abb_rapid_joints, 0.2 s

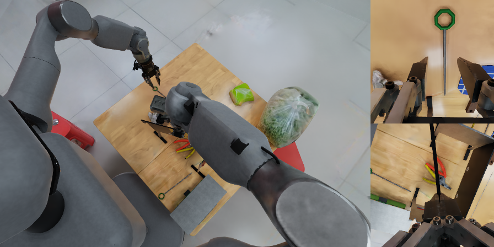R joints 59 70 -89 112 55 -41 -42, 354 46 337, 5 14 -99, 86 49 11, 4. L joints 150 49 -57 -57 131 16 -43, 497 400 68, 0 -26 -97, 100 0 0, 36. Camera 171 -177 1111, 26 28 -93, 73 -68 0
T_ROB_R: MoveAbsJ [59.0,70.0,-88.5,111.6,54.5,-41.4,-42.3], vmax, fine, tool0;
T_ROB_R: g_MoveTo 3.9;
T_ROB_L: MoveAbsJ [150.1,49.4,-57.2,-56.8,130.8,15.6,-43.0], vmax, fine, tool0;
T_ROB_L: g_MoveTo 36.3;

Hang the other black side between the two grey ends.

T_ROB_R: MoveAbsJ [63.4,72.3,-93.8,110.7,69.3,-41.5,-33.9], vmax, fine, tool0;
T_ROB_R: g_MoveTo 0.0;
T_ROB_L: MoveAbsJ [156.5,50.4,-58.8,-48.7,127.5,17.6,-44.1], vmax, fine, tool0;
T_ROB_L: g_MoveTo 37.4;
